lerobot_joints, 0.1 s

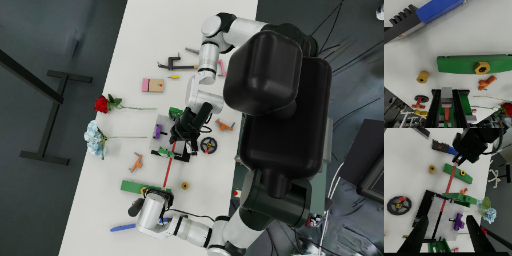R joints -68 -38 69 -121 -37 66 -106, 279 66 232, 25 49 -84, 85 30 43, 69. L joints -24 38 -1 -89 52 89 -8, 314 292 113, -1 -26 -96, 100 -1 -1, 18. Camera 198 234 1250, 5 -22 -97, -98 -22 0
{"right_j1.pos": -68.1, "right_j2.pos": -38.2, "right_j3.pos": 69.5, "right_j4.pos": -121.0, "right_j5.pos": -36.6, "right_j6.pos": 66.3, "right_j7.pos": -105.9, "right_grip.pos": 79, "left_j1.pos": -23.6, "left_j2.pos": 38.1, "left_j3.pos": -0.7, "left_j4.pos": -89.4, "left_j5.pos": 51.7, "left_j6.pos": 88.7, "left_j7.pos": -8.1, "left_grip.pos": 20}

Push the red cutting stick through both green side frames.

{"right_j1.pos": -68.1, "right_j2.pos": -38.2, "right_j3.pos": 69.5, "right_j4.pos": -121.0, "right_j5.pos": -36.6, "right_j6.pos": 66.3, "right_j7.pos": -105.9, "right_grip.pos": 80, "left_j1.pos": -24.0, "left_j2.pos": 37.9, "left_j3.pos": -2.5, "left_j4.pos": -90.4, "left_j5.pos": 51.6, "left_j6.pos": 88.4, "left_j7.pos": -10.0, "left_grip.pos": 0}
